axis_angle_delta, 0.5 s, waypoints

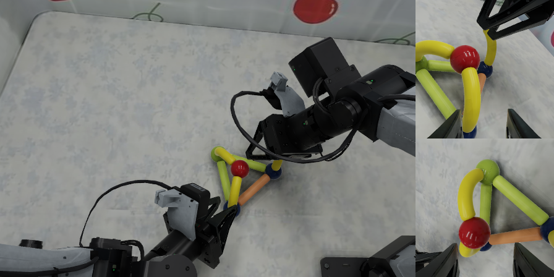R 203 -92 119, -4 55 -83, 24 -80 -54, 45. L 107 -22 101, 69 -64 -33, -49 -75 44, 36. Camera -20 -1 678, 41 1 -91, 1 -100 -1

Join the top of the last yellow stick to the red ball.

right position: -1.5 -4.4 -1.1; rotation: -0.22 -0.86 -0.47 21.0; gripper: 3.3
left position: 2.3 1.1 -0.8; rotation: -0.43 0.90 -0.01 23.3; gripper: 5.1
